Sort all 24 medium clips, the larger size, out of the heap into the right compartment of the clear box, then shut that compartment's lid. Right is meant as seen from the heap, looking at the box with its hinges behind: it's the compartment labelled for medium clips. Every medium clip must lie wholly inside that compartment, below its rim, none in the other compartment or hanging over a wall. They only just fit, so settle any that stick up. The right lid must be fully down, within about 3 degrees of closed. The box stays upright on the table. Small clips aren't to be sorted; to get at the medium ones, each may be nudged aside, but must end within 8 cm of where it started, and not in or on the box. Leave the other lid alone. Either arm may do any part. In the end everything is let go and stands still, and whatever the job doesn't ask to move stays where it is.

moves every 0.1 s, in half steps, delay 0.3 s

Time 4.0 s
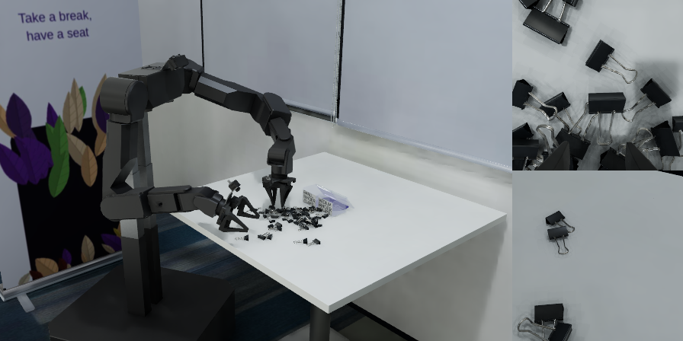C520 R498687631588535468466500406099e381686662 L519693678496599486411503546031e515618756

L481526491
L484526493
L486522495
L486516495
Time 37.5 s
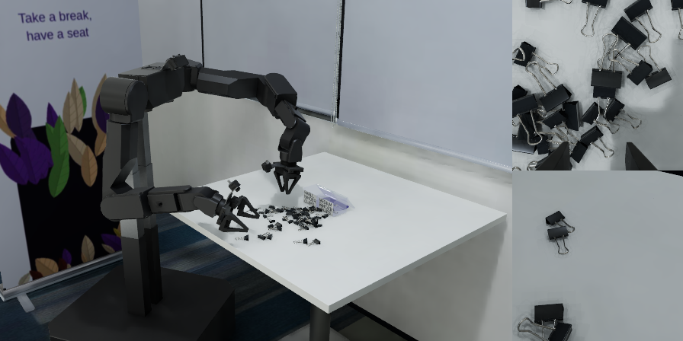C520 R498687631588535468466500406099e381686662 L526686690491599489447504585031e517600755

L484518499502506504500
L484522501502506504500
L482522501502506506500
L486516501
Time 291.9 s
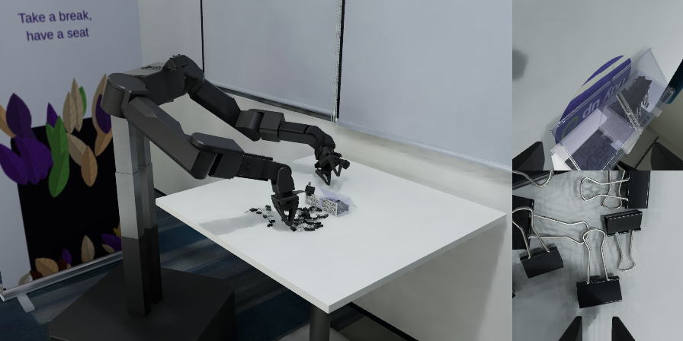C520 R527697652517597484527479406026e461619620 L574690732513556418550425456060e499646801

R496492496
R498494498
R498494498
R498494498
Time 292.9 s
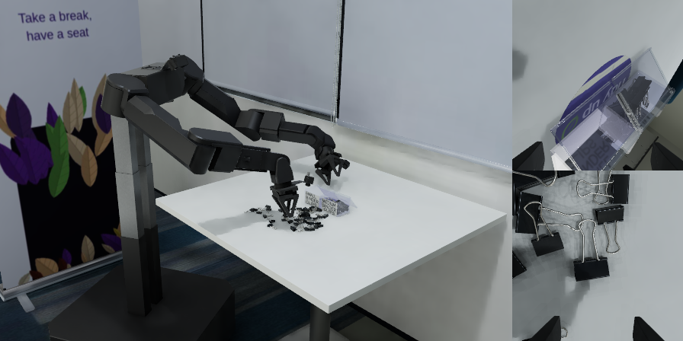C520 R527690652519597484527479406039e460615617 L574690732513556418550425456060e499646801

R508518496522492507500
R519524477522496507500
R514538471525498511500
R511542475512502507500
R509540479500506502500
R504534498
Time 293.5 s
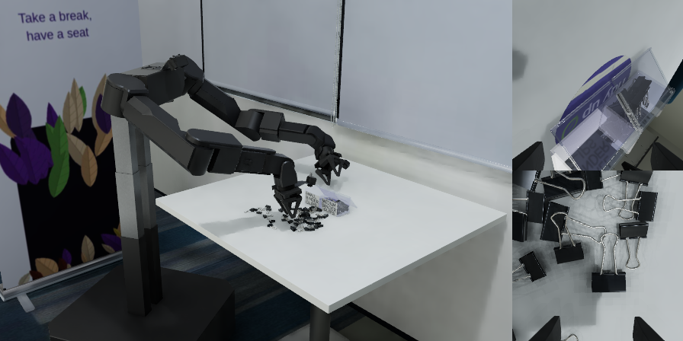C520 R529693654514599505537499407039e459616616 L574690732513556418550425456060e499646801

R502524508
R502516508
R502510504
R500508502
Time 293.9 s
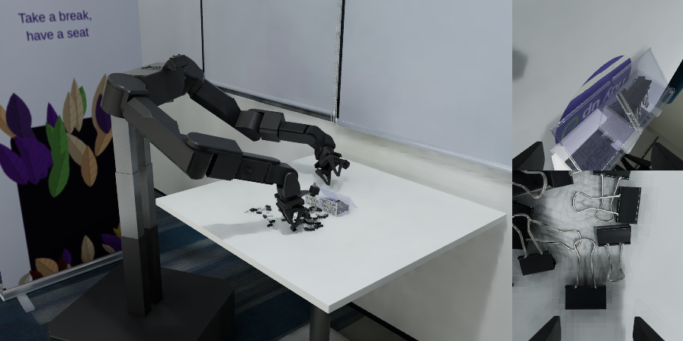C520 R530697650513599505534501406039e458618617 L574690732513556418550425456060e499646801

R500508504
R500508504
R500508506
R500506504
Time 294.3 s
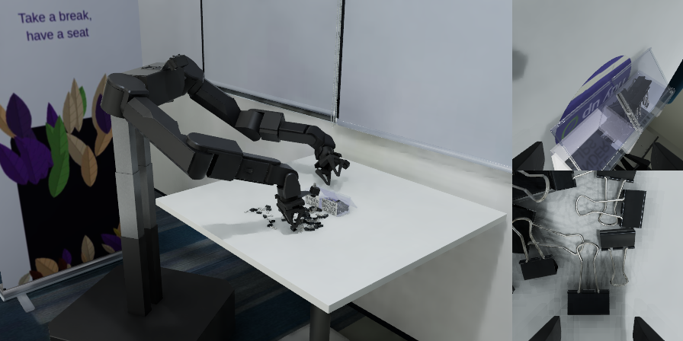C520 R530698650513599505534501406039e459618617 L574690732513556418550425456060e499646801

hold
R500508498
R502512500
R500516500
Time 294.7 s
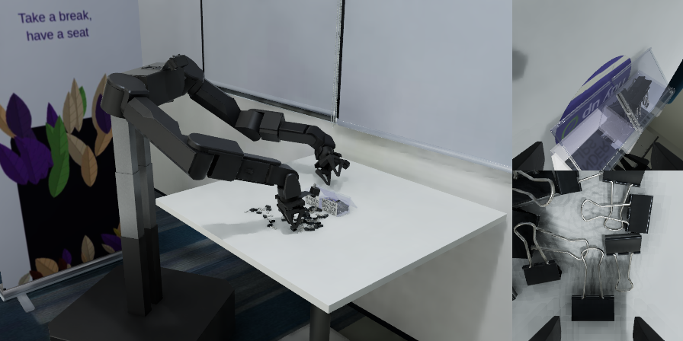C520 R530699651513599505534500406039e459619618 L574690732513556418550425456060e499646801

R500516502
R500514500
R500512500
R500510500
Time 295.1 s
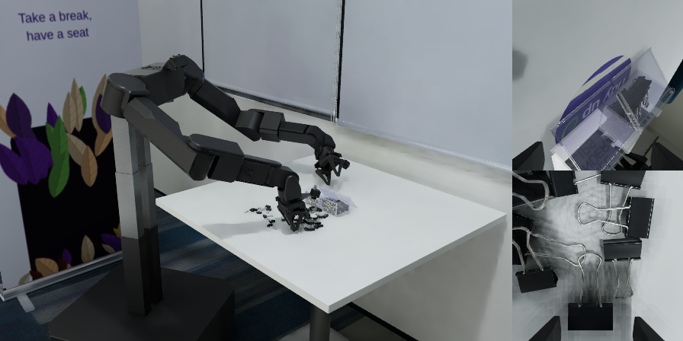C520 R531701651513599505534500406039e460620619 L574690732513556418550425456060e499646801

R500506500
hold
R500500502500500500480
R500500502500500500480
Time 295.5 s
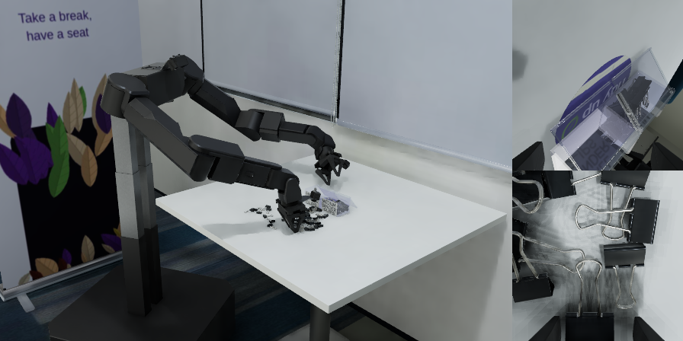C520 R531703651513599505534500406039e460621620 L574690732513556418550425456060e499646801

R500500502500500500491
hold
hold
hold
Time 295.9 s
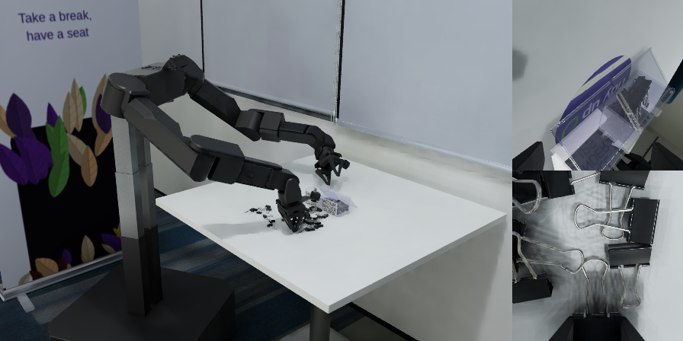C520 R531703651513599505534500406024e460621620 L574690732513556418550425456060e499646801

R498488500500500500506
R496478498
R496450496
R493428490
R503408484
R509402489
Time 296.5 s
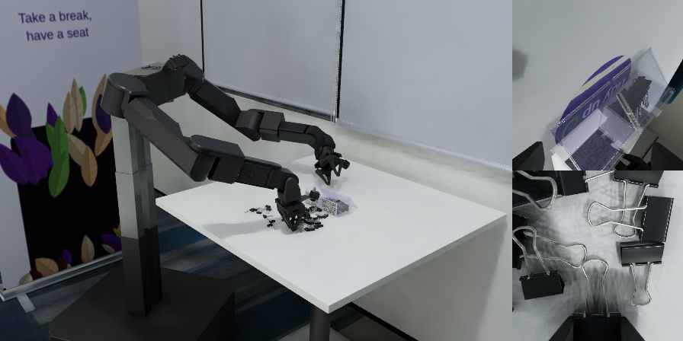C520 R529702653512599505535501406024e460620619 L574690732513556418550425456060e499646801

R510436499
R506468502
R502488496
R502488496
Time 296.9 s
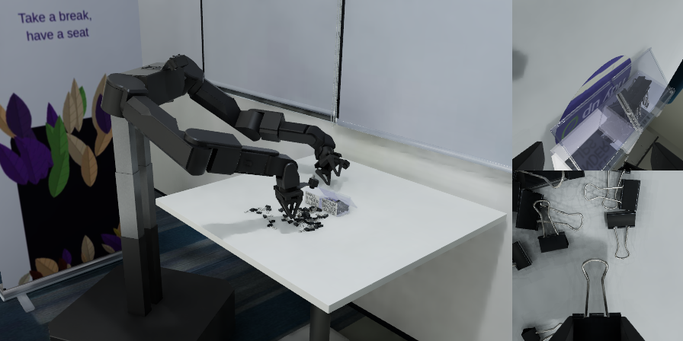C520 R529688651512599504535499406024e458614615 L574690732513556418550425456060e499646801

R502490496
R502490496
R500492496
R500494496
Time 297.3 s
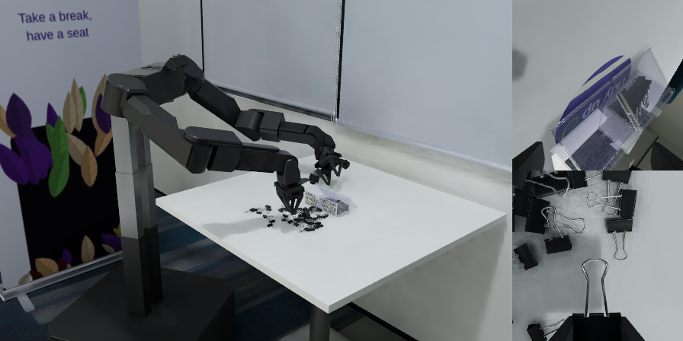C520 R529687651513599504535499406024e458613614 L574690732513556418550425456060e499646801

hold
hold
hold
R521496523502496494500
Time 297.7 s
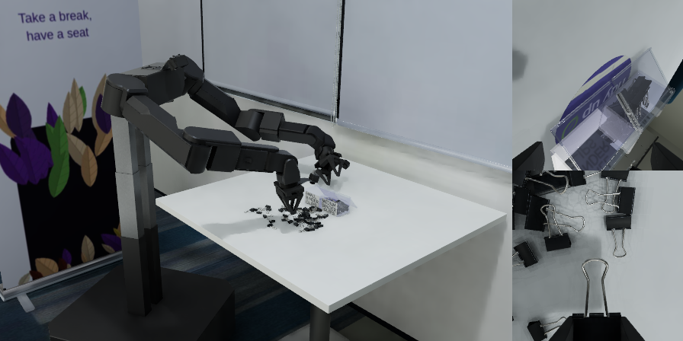C520 R529687651513599505535500406024e458613614 L574690732513556418550425456060e499646801

R542494544505490486500
R553492557505488484500
R553494561503488484500
R555496555503488482500
R551498547503490484500
R551498547501492486500
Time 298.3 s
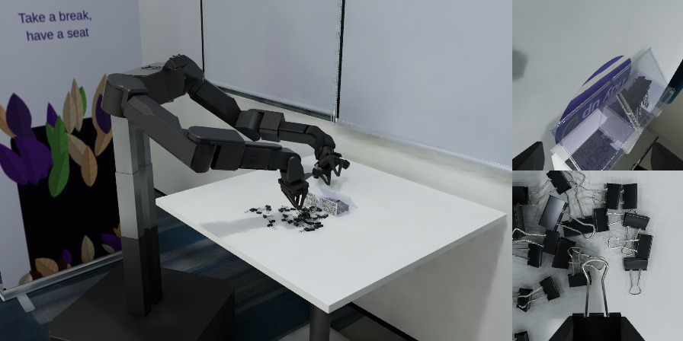C520 R536685658521597510540501409024e461613618 L574690732513556418550425456060e499646801

R553498551501490484500
R553496553503490484500
R551498551501490484500
R548498543499492484500
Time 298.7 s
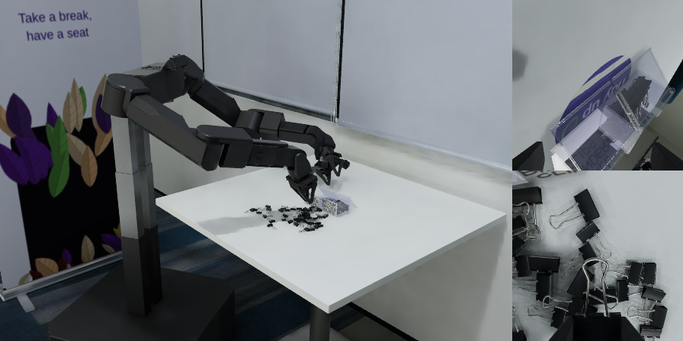C520 R546684669532594515548498412024e466614625 L574690732513556418550425456060e499646801

R540500538501494488500
R532502530499494490500
R519504513
R515510511
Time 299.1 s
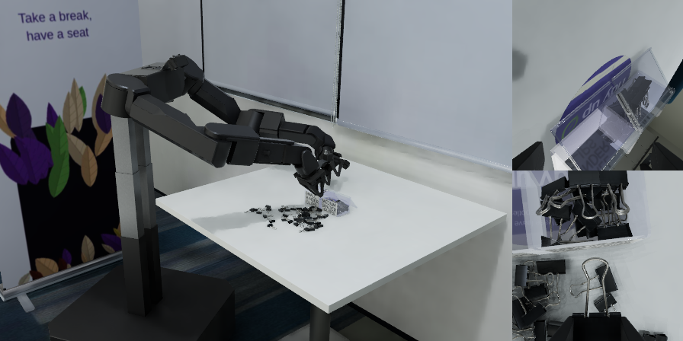C520 R555683679541589520554494416024e471615633 L574690732513556418550425456060e499646801

R519512513498498496500
R519512517
R515512515498498498500
R515512509
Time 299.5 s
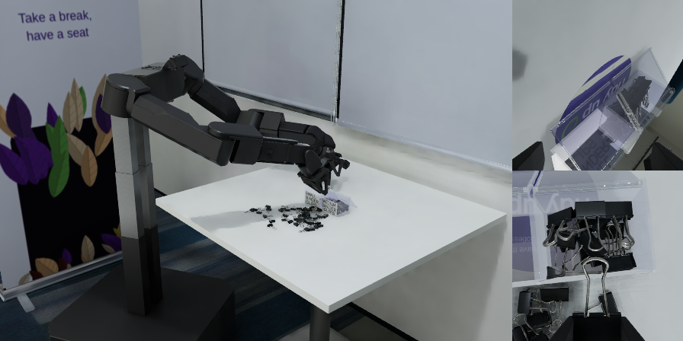C520 R559682682545587521555492417024e473615637 L574690732513556418550425456060e499646801

R512514507498500498500
R513512509498498496500
R511514511
R504516508
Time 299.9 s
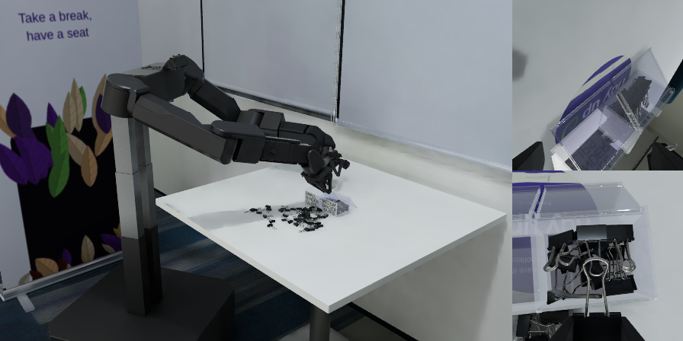C520 R563683685547586522555491417024e475615641 L574690732513556418550425456060e499646801

R500514506
R498512502
R498512502
R498512502
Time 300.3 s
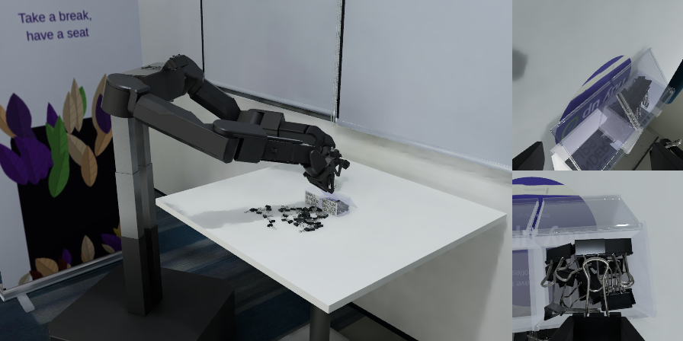C520 R565683686548585523556490417024e476615643 L574690732513556418550425456060e499646801

R496510504
R498506504
R498502502
R500500502
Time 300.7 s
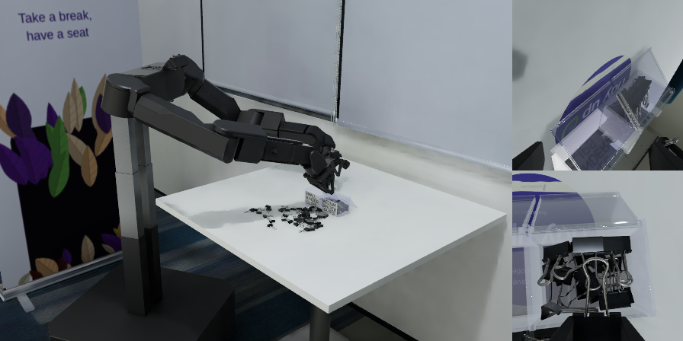C520 R565684686548585522556490418024e476615643 L574690732513556418550425456060e499646801

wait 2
R500506508499498510500
R503512516497496522500
R511504511499500514500
R514496495
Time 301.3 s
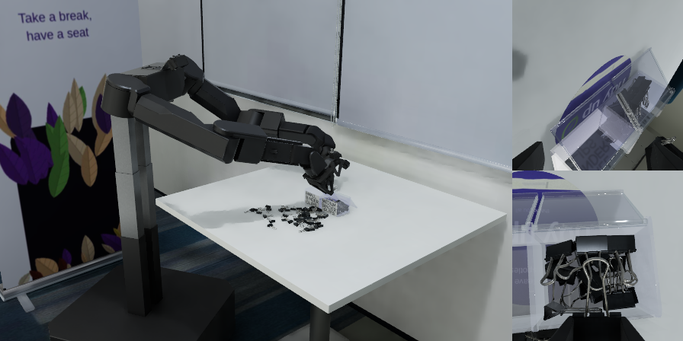C520 R563686686545587522558491419024e477616646 L574690732513556418550425456060e499646801

R507494480
R507494476
R505492480
R503492486
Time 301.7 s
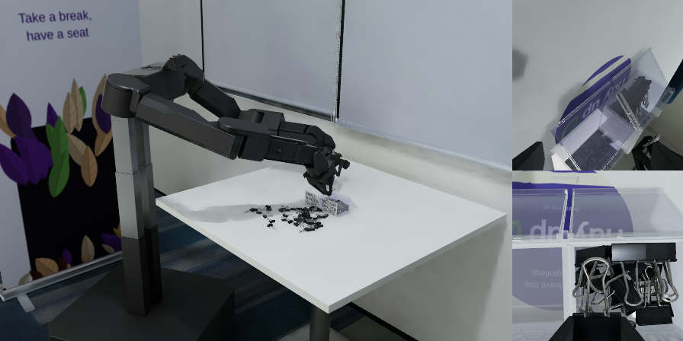C520 R563688691538590522560495420024e479616652 L574690732513556418550425456060e499646801

R504500494
R502512502
R500518502
R498518506
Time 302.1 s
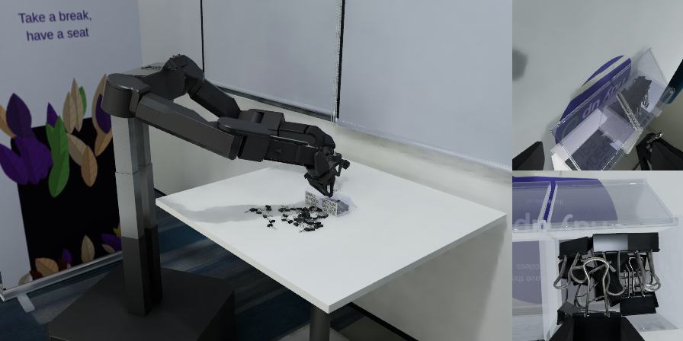C520 R564687688538590522559494419024e479615651 L574690732513556418550425456060e499646801

R497510514500500502514
R495508516500498502505
R495506514
R497506512
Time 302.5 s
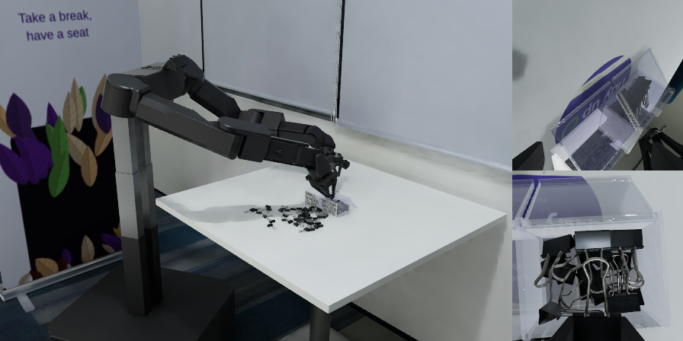C520 R565688686539590521557494418026e479615651 L574690732513556418550425456060e499646801

R495500510
R494492506
R490478503
R488470497
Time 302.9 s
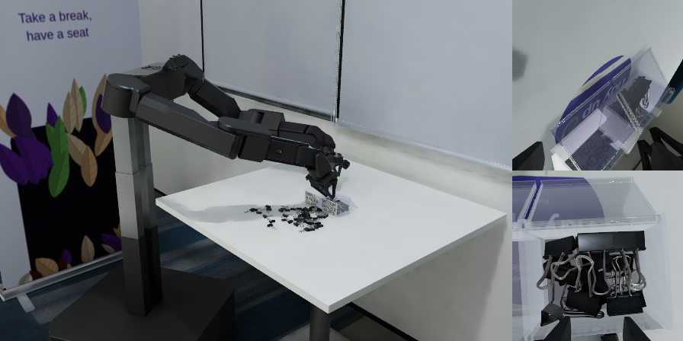C520 R565688686539590521558494419028e479615651 L574690732513556418550425456060e499646801

R481466477498488498494
R476462471494476498494
R472476467490468501500
R474494465488464501500
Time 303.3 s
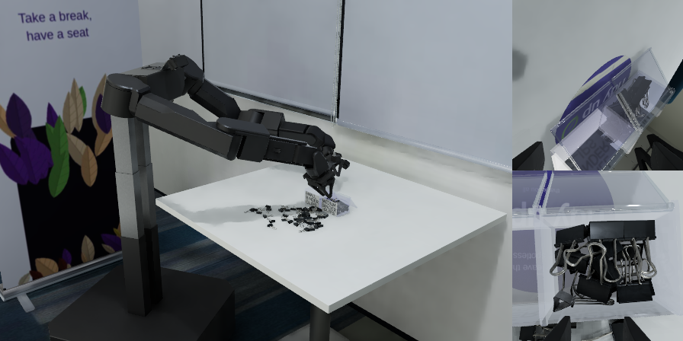C520 R562687686537591521560494420027e478614648 L574690732513556418550425456060e499646801

R470506460490464501500
R471508445488468501500
R470506430488470501500
R468504430490468501500
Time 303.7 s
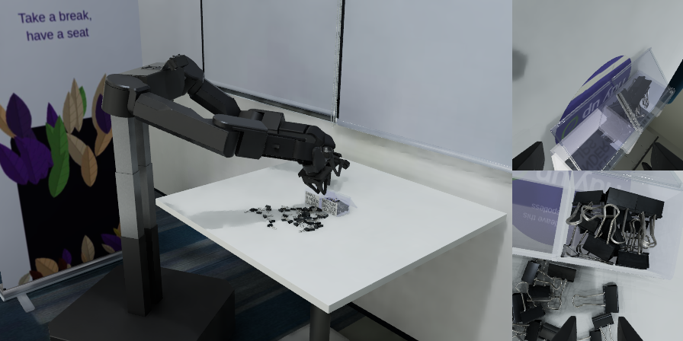C520 R556683681531592525578491438022e476610641 L574690732513556418550425456060e499646801

R468504436490468501500
R473502445490472501500
R486500463494484500500
R488498471496482498500
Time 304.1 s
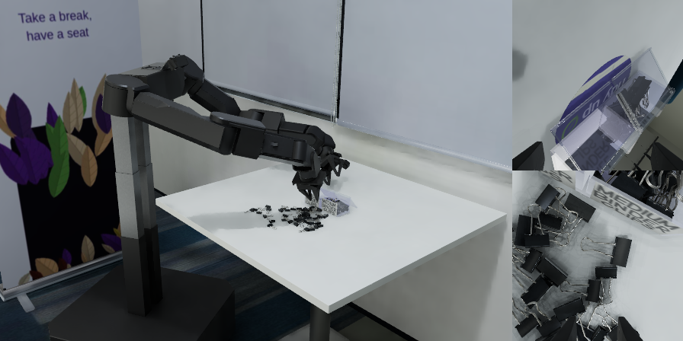C520 R548685670522594527593488464022e474606636 L574690732513556418550425456060e499646801

R486502471494478498500
R486500471494482500500
R495498476496490500500
R497502484498492500500
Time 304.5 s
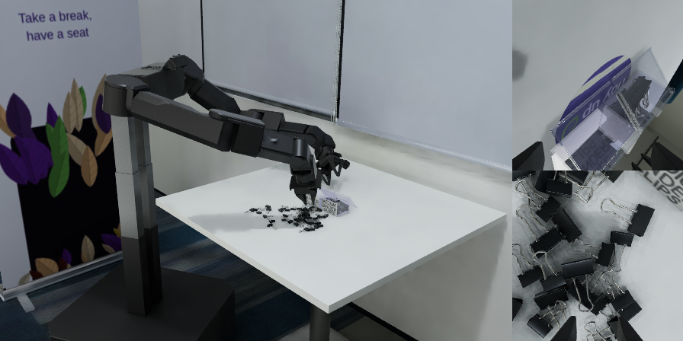C520 R545686665519594527597487478022e474604635 L574690732513556418550425456060e499646801

R497508486496492500500
R497512490496492500500
R498512496498490500500
R498512500498490500500
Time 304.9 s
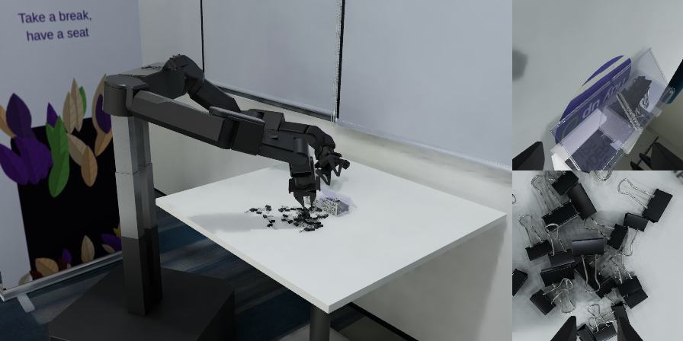C520 R543687661517595527598487487022e474602635 L574690732513556418550425456060e499646801

R498510502498492500500
R498506502
R500504502
R500502504
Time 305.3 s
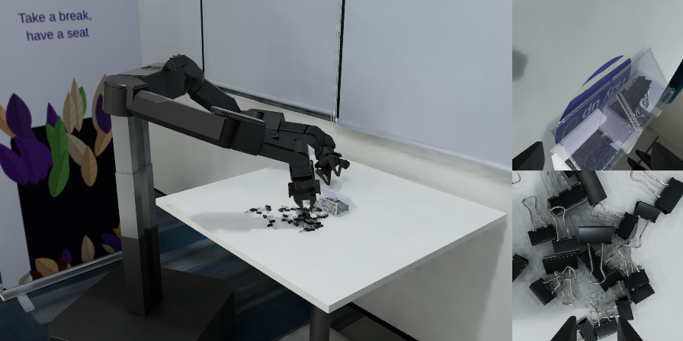C520 R542689659515595527599486493022e475602637 L574690732513556418550425456060e499646801

R498502506
R498502506
R498502506
R498502506
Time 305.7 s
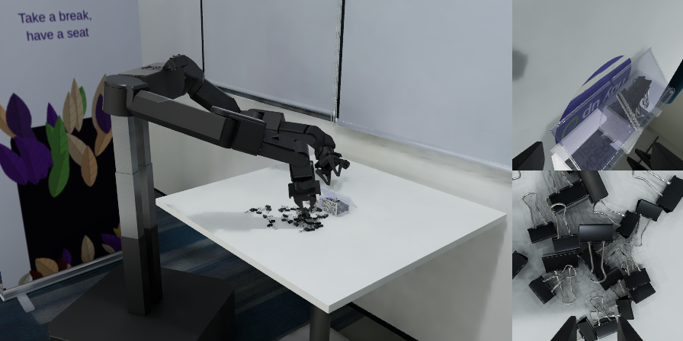C520 R542689659515595527599486494022e475602637 L574690732513556418550425456060e499646801

R498502504
hold
hold
R503514510488500501500
